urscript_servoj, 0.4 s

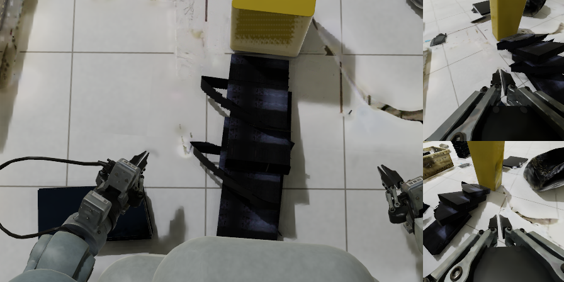R joints -117 45 34 110 24 1 -12, 272 -277 185, 69 38 -62, 50 -87 2, 7. L joints 113 -64 -26 -116 -7 11 7, 269 175 179, 70 -33 -64, -44 -90 -3, 5. Camera 99 36 1434, 16 1 -99, 7 -100 0
servoj([-2.0486, 0.7833, 0.5987, 1.9113, 0.4274, 0.0214, -0.2165]) # right
rq_move(237) # right
servoj([1.9713, -1.1087, -0.4537, -2.0320, -0.1220, 0.1994, 0.1293]) # left
rq_move(243) # left

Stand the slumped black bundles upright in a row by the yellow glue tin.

servoj([-1.9397, 0.7373, 0.4654, 1.8445, 0.3289, 0.0366, -0.2964]) # right
rq_move(255) # right
servoj([1.8758, -1.0053, -0.3747, -1.9366, -0.0698, 0.1572, 0.2617]) # left
rq_move(255) # left
